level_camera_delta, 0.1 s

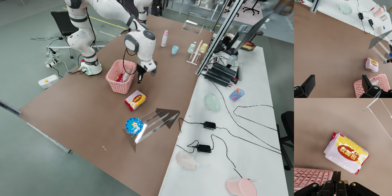R -9 649 597, -11 99 -2, -10 -3 -99, 4. L 151 426 1225, 20 73 -66, -36 -57 -74, 88. Camera 884, 6 82 57, 100 -8 0

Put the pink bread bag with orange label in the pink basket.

R487522523502508506501 L500500500500500500499
